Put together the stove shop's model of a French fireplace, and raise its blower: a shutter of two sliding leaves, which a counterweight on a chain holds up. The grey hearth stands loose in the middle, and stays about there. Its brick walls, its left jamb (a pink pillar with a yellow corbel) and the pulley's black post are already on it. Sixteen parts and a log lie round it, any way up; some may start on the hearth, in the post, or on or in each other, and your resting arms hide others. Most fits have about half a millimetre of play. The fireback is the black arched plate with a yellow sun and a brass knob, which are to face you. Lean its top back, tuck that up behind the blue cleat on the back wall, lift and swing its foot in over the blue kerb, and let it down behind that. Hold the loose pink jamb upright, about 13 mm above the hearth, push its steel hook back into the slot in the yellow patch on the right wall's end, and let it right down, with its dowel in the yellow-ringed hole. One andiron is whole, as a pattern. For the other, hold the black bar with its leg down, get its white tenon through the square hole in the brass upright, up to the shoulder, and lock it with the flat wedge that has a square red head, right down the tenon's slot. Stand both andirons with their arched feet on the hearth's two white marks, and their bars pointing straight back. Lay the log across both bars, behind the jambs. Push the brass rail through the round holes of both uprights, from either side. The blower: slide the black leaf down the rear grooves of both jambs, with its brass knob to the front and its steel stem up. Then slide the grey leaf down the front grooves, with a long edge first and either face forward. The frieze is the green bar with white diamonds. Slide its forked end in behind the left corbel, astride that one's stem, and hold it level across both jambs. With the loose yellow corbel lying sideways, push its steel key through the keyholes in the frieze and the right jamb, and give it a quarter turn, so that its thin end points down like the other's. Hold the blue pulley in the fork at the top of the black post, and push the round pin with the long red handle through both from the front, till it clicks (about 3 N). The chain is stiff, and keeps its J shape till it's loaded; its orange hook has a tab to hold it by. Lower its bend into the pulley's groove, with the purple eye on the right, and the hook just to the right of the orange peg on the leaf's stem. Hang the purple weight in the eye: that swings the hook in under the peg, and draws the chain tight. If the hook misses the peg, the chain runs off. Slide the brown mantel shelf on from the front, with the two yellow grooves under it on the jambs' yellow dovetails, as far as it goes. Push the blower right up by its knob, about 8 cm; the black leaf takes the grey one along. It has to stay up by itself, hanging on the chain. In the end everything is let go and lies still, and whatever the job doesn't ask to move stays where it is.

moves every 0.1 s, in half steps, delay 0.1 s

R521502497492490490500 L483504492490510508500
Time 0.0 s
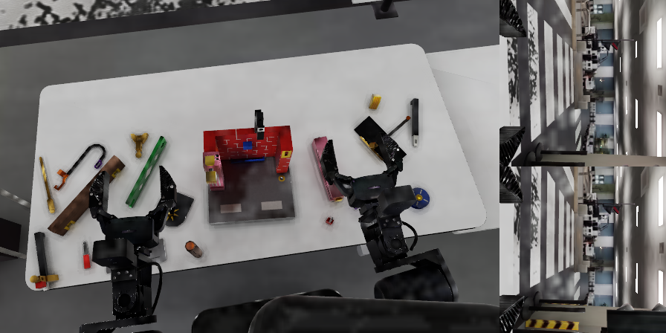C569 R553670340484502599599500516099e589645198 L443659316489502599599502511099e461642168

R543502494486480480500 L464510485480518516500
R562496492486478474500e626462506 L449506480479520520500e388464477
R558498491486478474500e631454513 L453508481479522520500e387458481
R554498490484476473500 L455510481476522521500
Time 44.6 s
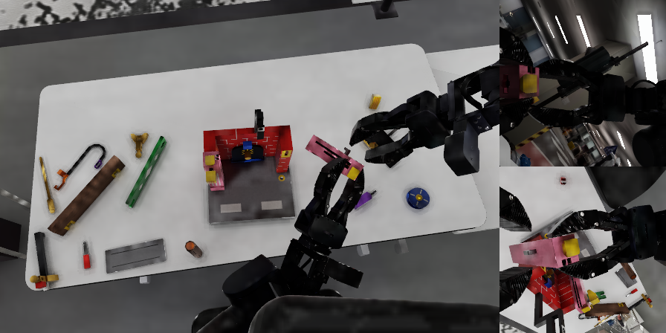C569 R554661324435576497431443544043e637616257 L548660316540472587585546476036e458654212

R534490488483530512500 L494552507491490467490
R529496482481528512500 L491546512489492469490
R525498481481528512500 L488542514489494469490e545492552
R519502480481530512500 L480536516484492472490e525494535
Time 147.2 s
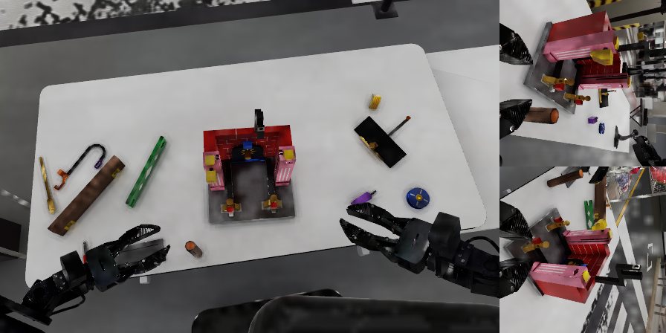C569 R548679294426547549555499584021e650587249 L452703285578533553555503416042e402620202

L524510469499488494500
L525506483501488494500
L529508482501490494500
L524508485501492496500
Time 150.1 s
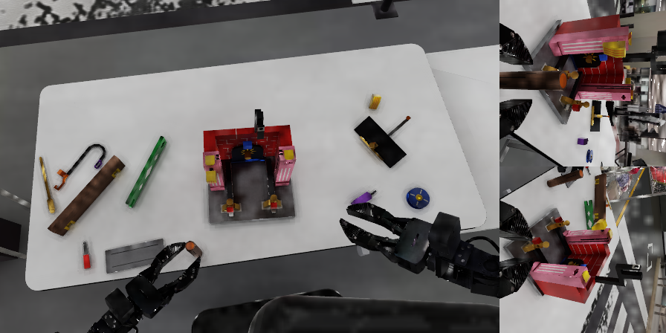C569 R548679294426547549555499584021e650587249 L466712280565526572574499433042e412631194

L505508512
L504506509
L501502506500498500460
L499500504500498500460
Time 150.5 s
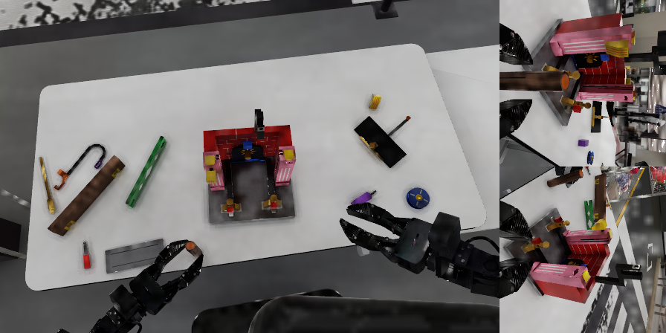C569 R548679294426547549555499584021e650587249 L467714282565526572575499433037e413633195

L500498502502500500468
L500498502502500500478
L500498502500500500478
L500498502500500500477
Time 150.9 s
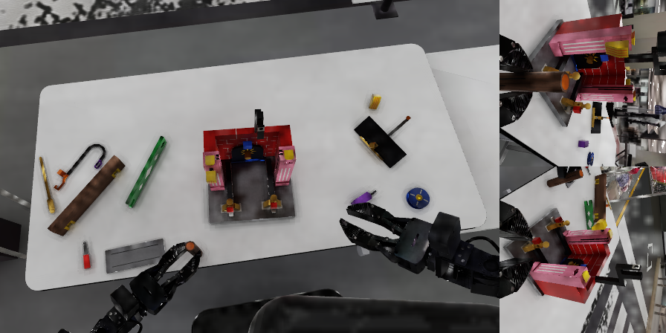C569 R548679294426547549555499584021e650587249 L467714282564526572575500433023e413633194

hold
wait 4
L498482501
L498462501
L517440506496498493490
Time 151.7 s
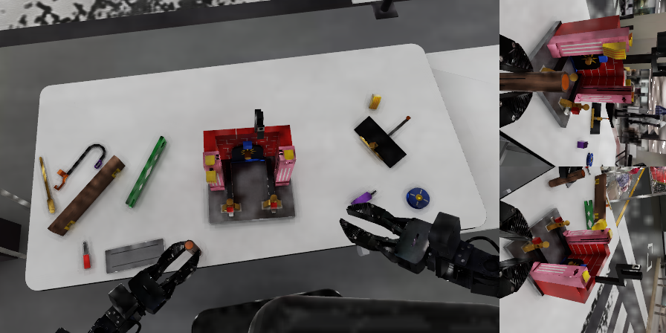C569 R548679294426547549555499584021e650587249 L467711282564526572575500434023e411631194

L536430511489494485490
L558438516485492478490
L568454518480490473490
L549474510486494480490
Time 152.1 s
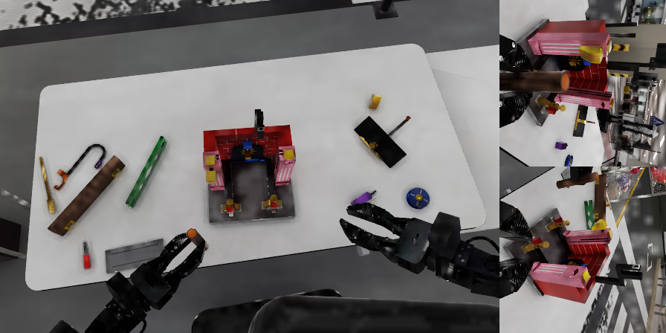C569 R548679294426547549555499584021e650587249 L473700286562525574578486439023e405623193

L540478512486494482490
L544482521478488478490
L554474525477488476490
L550476524475486475490
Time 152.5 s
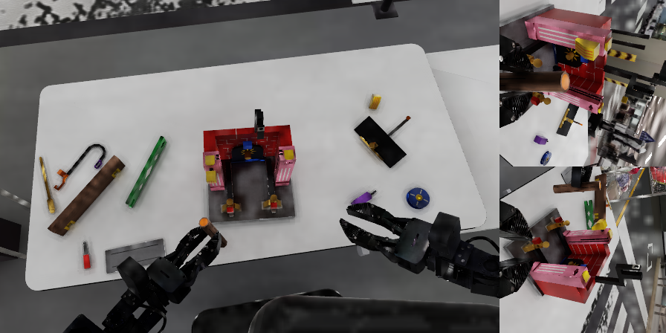C569 R548679294426547549555499584021e650587249 L481696290560527575579466449023e405623193

L544480523475484477490
L542482522477484478490
L538486523477484478490
L535488525476484480490
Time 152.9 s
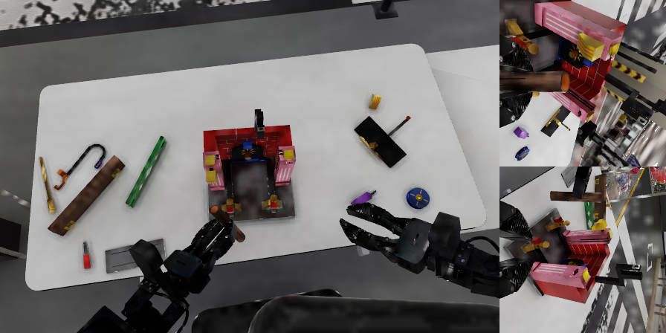C569 R548679294426547549555499584021e650587249 L488694294555533577577446468023e406625194

L531488524476482480490e519522496
L529488524476480480490e524524493
L526492521476480482490
L526492519476480482490
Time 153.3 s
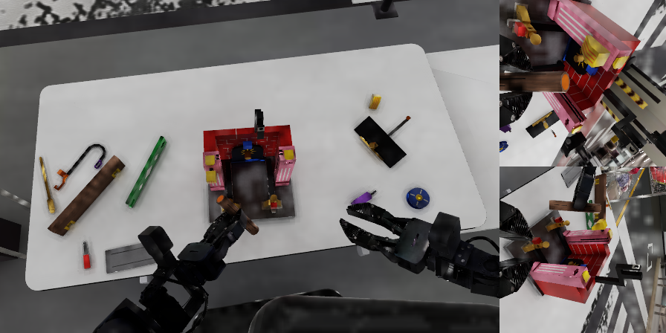C569 R548679294426547549555499584021e650587249 L493693299549540577572431490023e410629194

L524492520478478480490
L524490520478478480490
L520494519478476480490
L520492519480476481490
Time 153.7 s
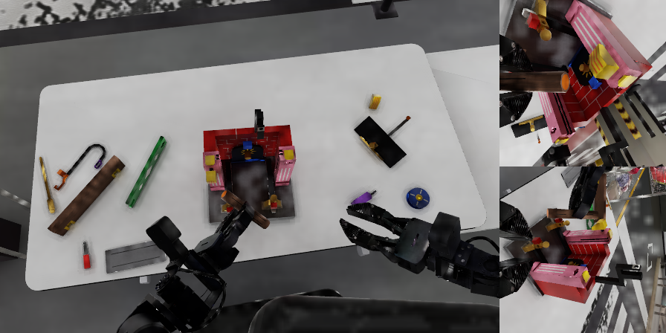C569 R548679294426547549555499584021e650587249 L497694302542549577562423515023e416635194

L516496518480476481490
L517498516480476481490
L515500516480474481490
L515502516480474481490
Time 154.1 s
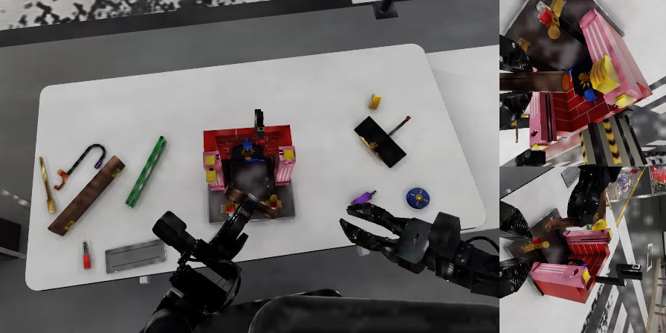C569 R548679294426547549555499584021e650587249 L500694306534556576547420538023e424641195

L510508517480474481490
L506512518482472481490
L502518517482472481490e563526493
L503522515482472481490
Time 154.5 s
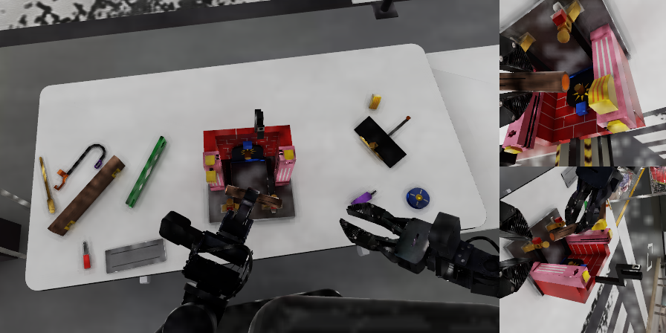C569 R548679294426547549555499584021e650587249 L501696310527562573526422557023e435647195

L494530517484470480490
L491536519486470480490
L490542522489478485490
L494540523493484488490
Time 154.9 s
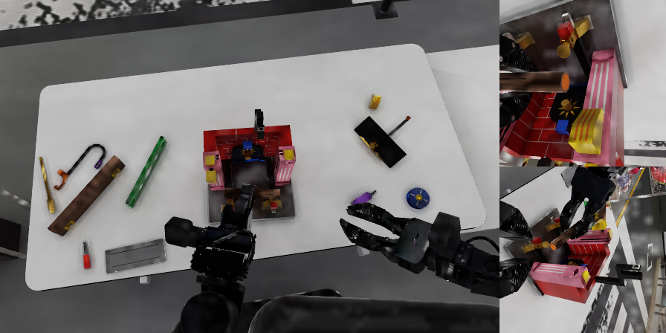C569 R548679294426547549555499584021e650587249 L500702313521567571503427568023e446651195

L492532525496488493490
L496520517497492495490
L498514516
L501512515e490502522
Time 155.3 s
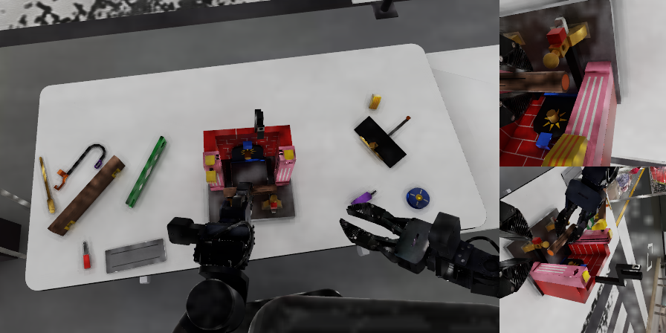C569 R548679294426547549555499584021e650587249 L498709317519569570494430571023e450652197

L501510515e486500523
L501510513
L503510511
L503510511
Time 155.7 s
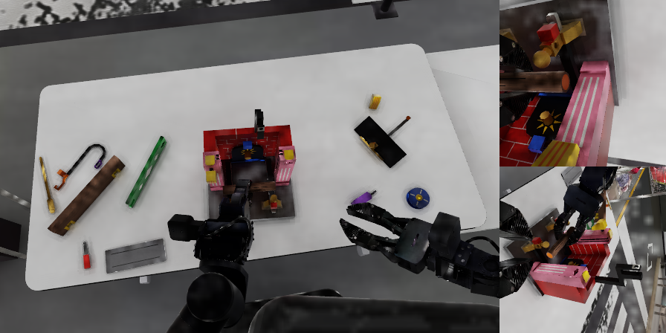C569 R548679294426547549555499584021e650587249 L498711319519569570494430571023e449652201

L503508511
L502504509
L502500507e491500512
L505496505e491498512
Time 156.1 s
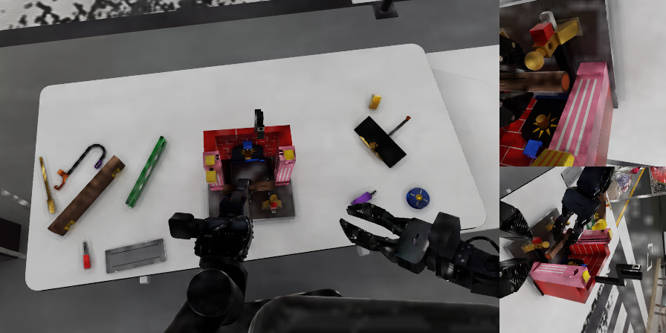C569 R548679294426547549555499584021e650587249 L498713321519569570493430571023e449653202

L503496503
L504496501
L504496501
hold
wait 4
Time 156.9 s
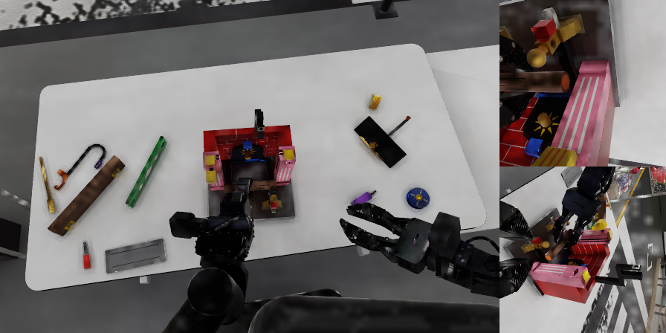C569 R548679294426547549555499584021e650587249 L498713321519568570494429571023e448652203

hold
L499504506
L500510508499502498490
L500512510
L496506507
L498508508
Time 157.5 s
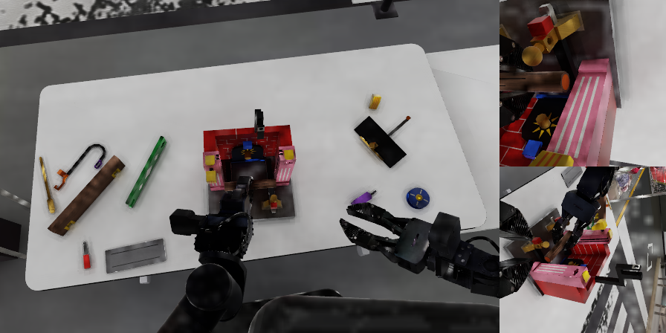C569 R548679294426547549555499584021e650587249 L498714322521569570494430571023e448653205

L502512509
L500512510e489498520
L499508506500502500490e484498517
L499508506
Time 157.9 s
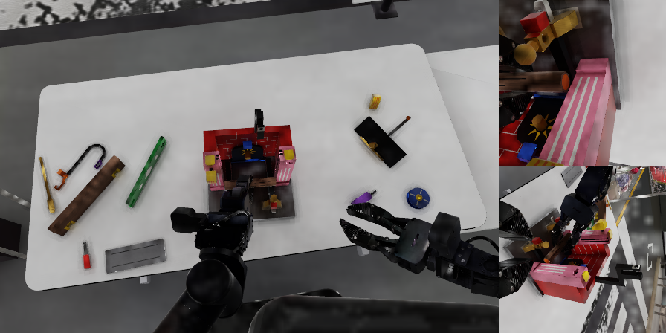C569 R548679294426547549555499584021e650587249 L498716324521568570493430571023e448653207

L501512504
L501516506
L501510504
L500504500
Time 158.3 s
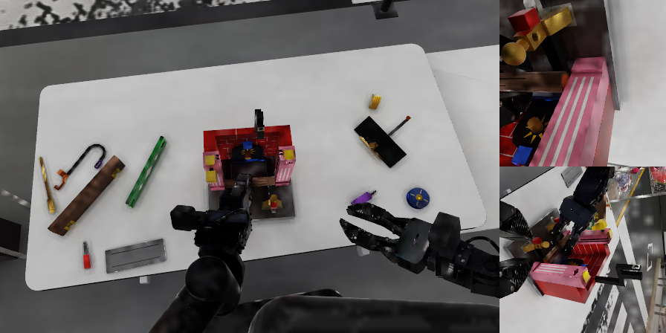C569 R548679294426547549555499584021e650587249 L498718325521568570494430571023e447652209

hold
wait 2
L502500500499500498514
L502500500499500498513
L500500500500500500511
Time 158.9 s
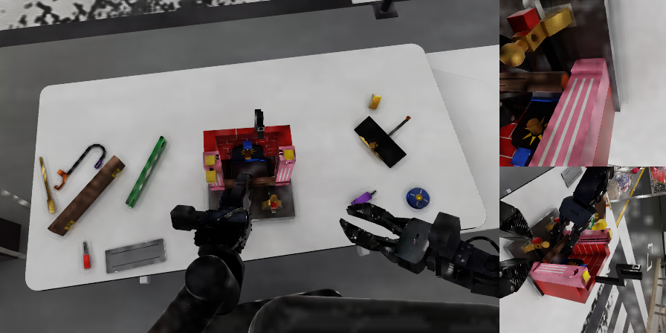C569 R548679294426547549555499584021e650587249 L498718325522569569494430571027e447652209

hold
hold
hold
hold
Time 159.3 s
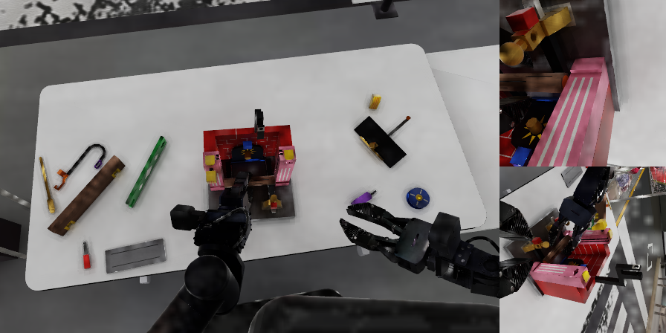C569 R548679294426547549555499584021e650587249 L498718325522568570494430571035e446652208

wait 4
L493478476
L487456454
L493444428498504508500
L502438416499508514500
L503450418498512516500
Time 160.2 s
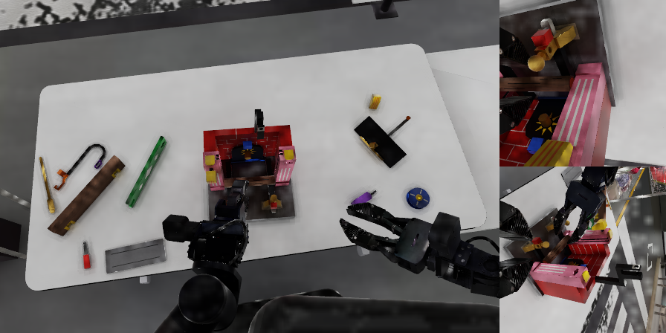C569 R548679294426547549555499584021e650587249 L496709315520570569498430571035e442650201

L491466428495514519500
L485476443496512517500
L467488459496514517500
L443504470493516521500
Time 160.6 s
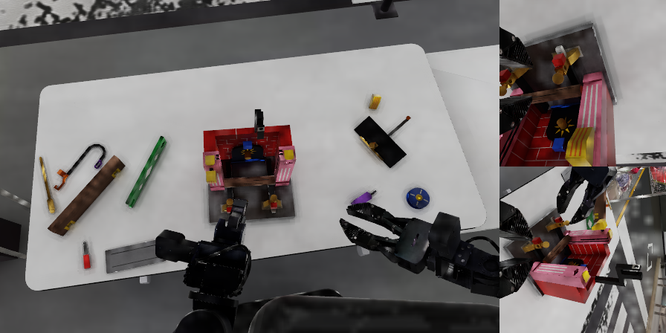C569 R548679294426547549555499584021e650587249 L494702302517574565514433573035e434647195

L439506481495514521500e453474491
L438504493498512518500e456474494
L430510493496512517500
L420512497493514519500
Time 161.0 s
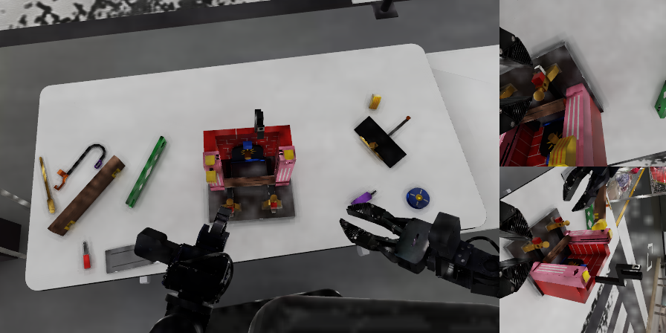C569 R548679294426547549555499584021e650587249 L482704297513579560530439573035e424641194

L423506502493514519500
L420500506496512517500
L422500506496512517500
L422498508498512518500
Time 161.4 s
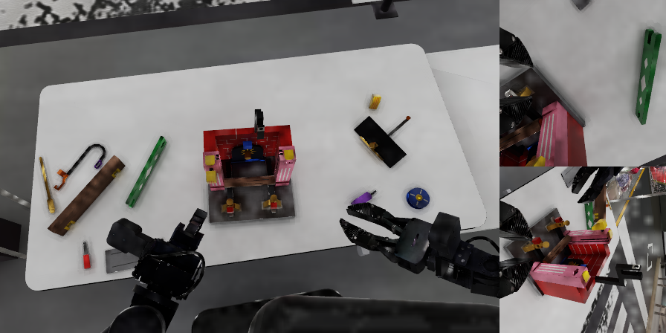C569 R548679294426547549555499584021e650587249 L467706297509583555545447572035e413632196

L422496506496514516500
L420494506496514516500
L418488507498512518500e465454502
L421486504496512517500e469454501
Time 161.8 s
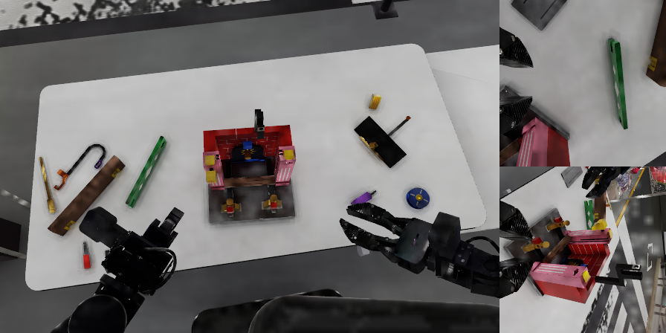C569 R548679294426547549555499584021e650587249 L452705297505585552557455569035e404622198

L422488500494510515500
L421486504496510516500
L422484506496512516500
L422482506496512516500
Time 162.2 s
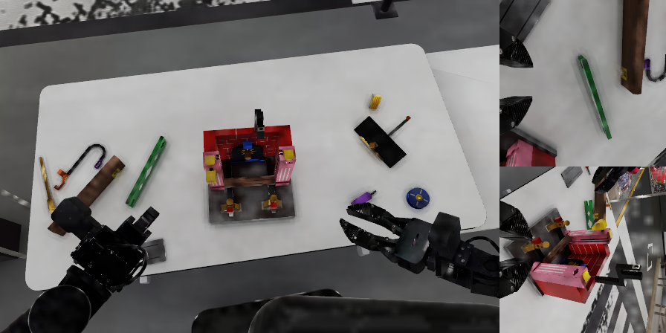C569 R548679294426547549555499584021e650587249 L438703297500588548567464565035e397612199

L420484507499512514500
L420486507497512514500
L419488505496510516500
L421490510499510514500
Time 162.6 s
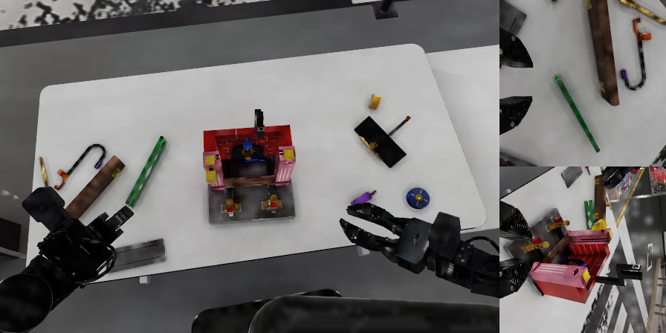C569 R548679294426547549555499584021e650587249 L423701297496589546576473559035e393602201

L422494508497510514500
L417494511497510514500
L419498513499510512500
L419504513499508512500
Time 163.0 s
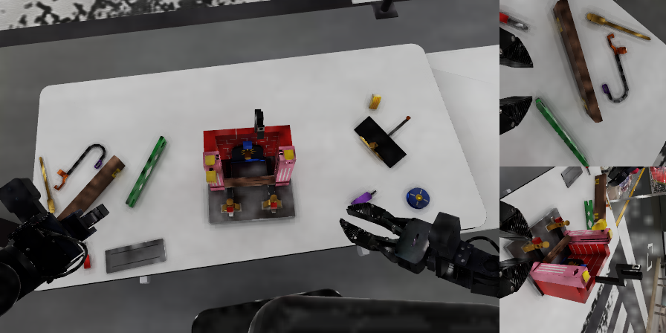C569 R548679294426547549555499584021e650587249 L408700298492589544582481553035e391597202

L421508512499508514500
L422510516499508512500
L424514517498506510500
L422514516500506510500
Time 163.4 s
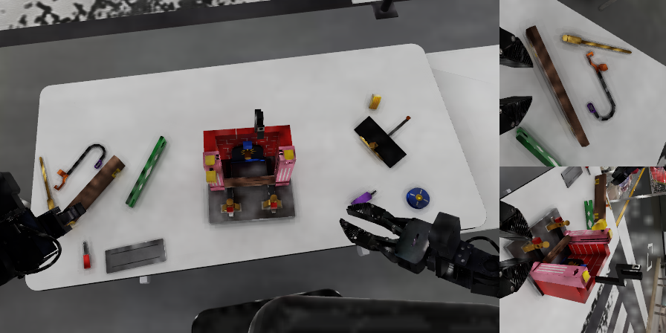C569 R548679294426547549555499584021e650587249 L393703300488589544587489547035e391598204

L424516517500506510500
L425520513497506512500
L431518514498506510500
L441522515500504508500
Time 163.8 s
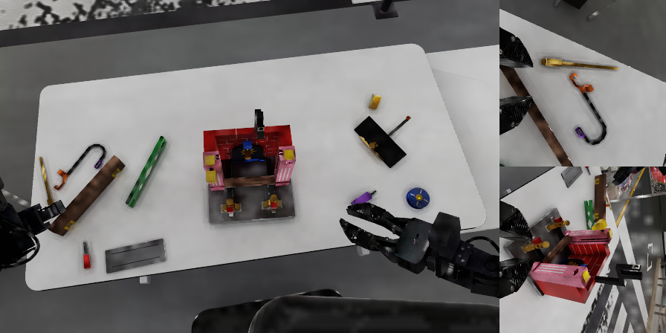C569 R548679294426547549555499584021e650587249 L379707303484589543591496542035e393603206

L453526515501502506500
L467526510499502504500
L473516508
L482516508
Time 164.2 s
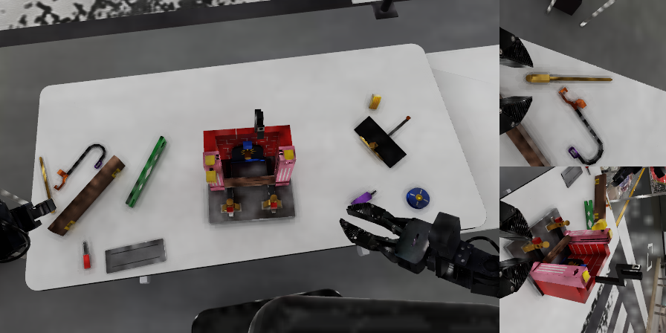C569 R548679294426547549555499584021e650587249 L371712306482588544592499540035e395608210

L490518506
L497518505
L495514505
L495512505
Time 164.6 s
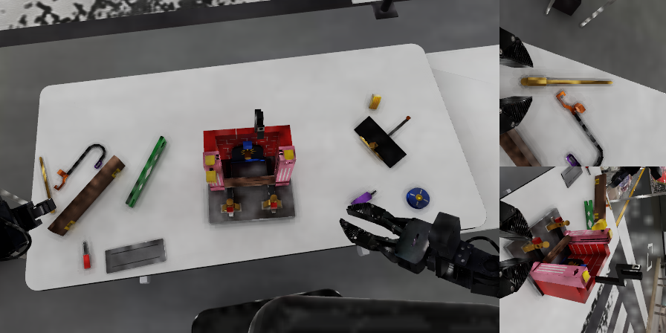C569 R548679294426547549555499584021e650587249 L369716307481588544592499540035e396611212

L495512505
L495512505
L497508503
L496504501e506510499
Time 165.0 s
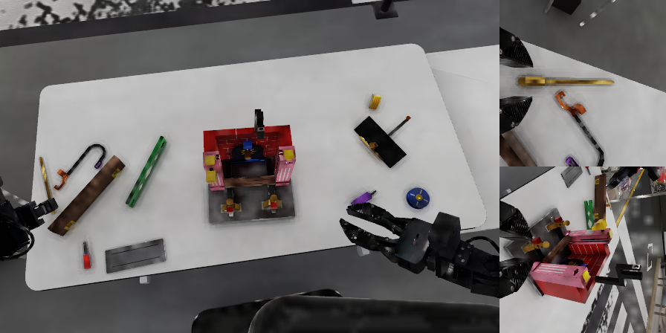C569 R548679294426547549555499584021e650587249 L369718308481588544592499540035e397613214

L498500500
hold
hold
hold
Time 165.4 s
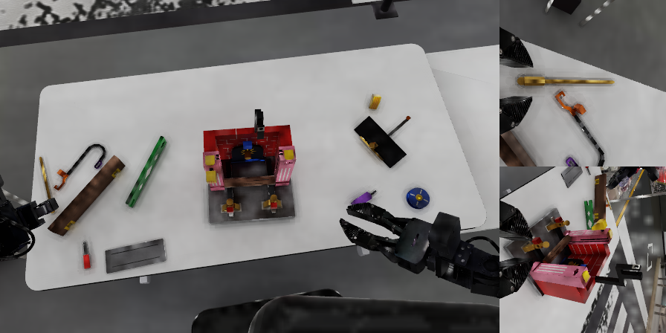C569 R548679294426547549555499584021e650587249 L369719308482588544592499540035e398615214

L496498499
L496498499
hold
hold
hold
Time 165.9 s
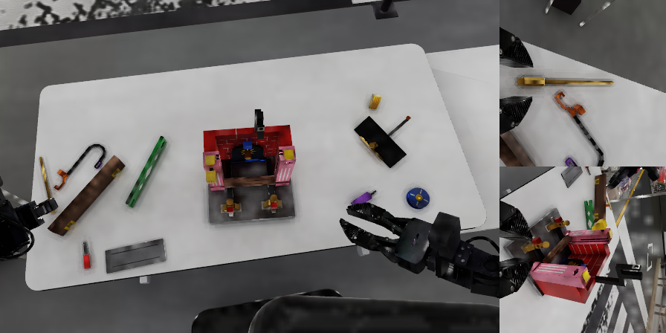C569 R548679294426547549555499584021e650587249 L368718308481588544592499540035e398615214

hold
L496516507
L495530513
L501532515
L497524512
L495518511
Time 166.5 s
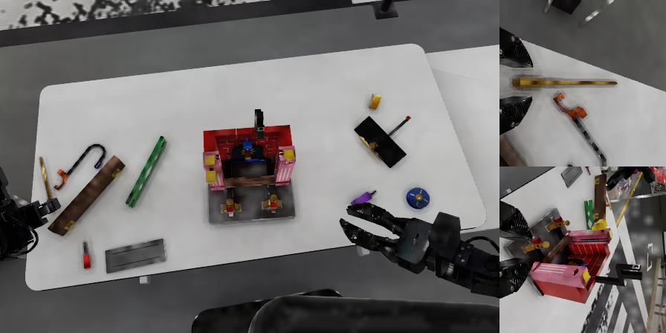C569 R548679294426547549555499584021e650587249 L367723310481588543592500540035e400618217

L498512510
L500510508
L500512508
L502514509
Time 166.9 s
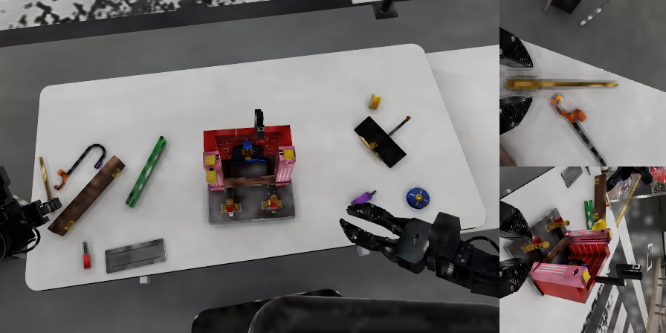C569 R548679294426547549555499584021e650587249 L367726311481588543592500540035e402620220

L500514508
L500510508
L501504504500500500465
L503500505500502500465
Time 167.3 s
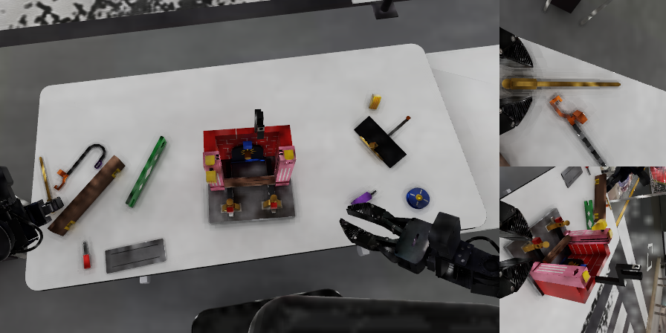C569 R548679294426547549555499584021e650587249 L366729312481588543592500540030e403621222

L503500505500502500475
L503500503500500500487
L503500503502500500487
L501500502502500500487
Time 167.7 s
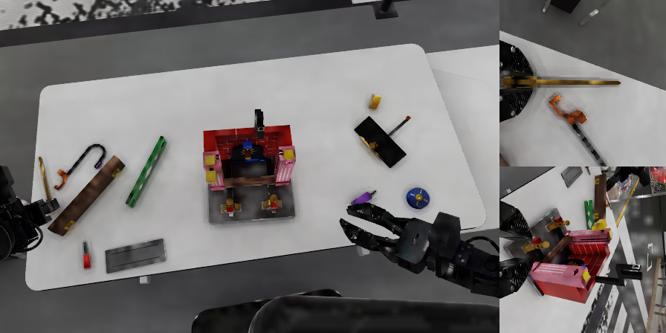C569 R548679294426547549555499584021e650587249 L366729312481588543592500540014e403621222

hold
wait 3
R471510508498496493500 L500486500
R443518513496492485500 L502472500
R427506520497490485500 L498466501
